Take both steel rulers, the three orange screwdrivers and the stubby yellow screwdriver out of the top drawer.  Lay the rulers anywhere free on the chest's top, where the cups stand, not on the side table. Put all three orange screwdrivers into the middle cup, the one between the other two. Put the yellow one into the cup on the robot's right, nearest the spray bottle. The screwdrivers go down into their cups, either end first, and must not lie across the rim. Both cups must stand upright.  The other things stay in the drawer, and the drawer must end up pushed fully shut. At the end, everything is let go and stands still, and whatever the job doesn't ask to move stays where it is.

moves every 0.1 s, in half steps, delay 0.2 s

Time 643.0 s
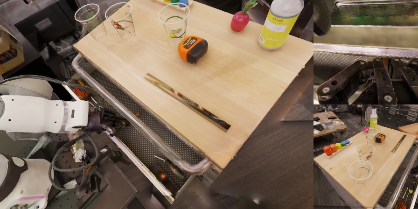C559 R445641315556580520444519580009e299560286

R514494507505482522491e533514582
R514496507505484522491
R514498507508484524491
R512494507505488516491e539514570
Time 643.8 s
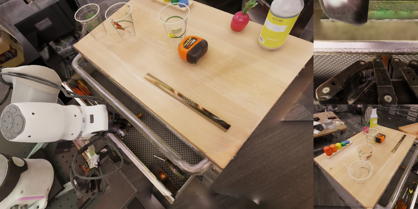C559 R448643315538587530432505573009e307560306

R497494508498496504491
R500492506
R504492502
R504494500
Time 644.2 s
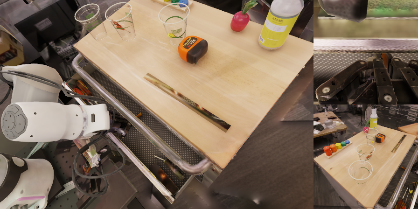C559 R447643316537588531431504572009e308560308

R504494498
R502496498
hold
hold
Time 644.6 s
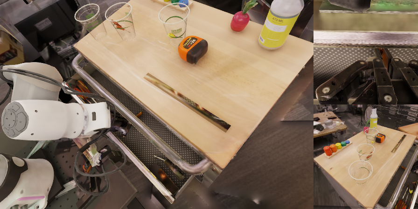C559 R448643316536588530430504571009e308561308

hold
hold
hold
R500502496
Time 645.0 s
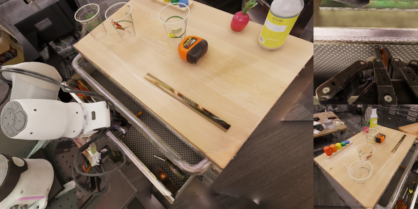C559 R448642316536588531430504572009e308562307

R500502496
R500502496
R500504498
hold
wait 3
